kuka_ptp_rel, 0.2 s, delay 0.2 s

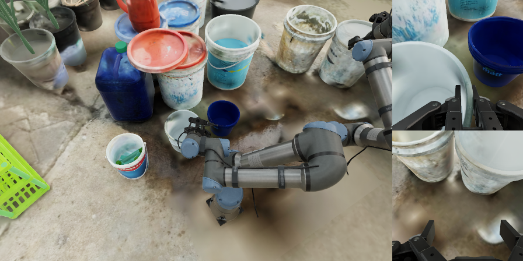R joints -114 -53 -112 -77 83 15, 240 -590 436, 37 -30 -88, -65 -76 -2, 87. L joints -36 -46 -150 -79 42 98, 363 241 191, 57 -48 -67, -68 -73 -4, 15. Camera -205 583 1249, 46 -26 -85, -50 -87 0

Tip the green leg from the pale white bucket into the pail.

L: PTP_REL {A1 -0.01, A2 -0.48, A3 -0.67, A4 1.14, A5 0.06, A6 0.00}
L: GRIP(3.8)
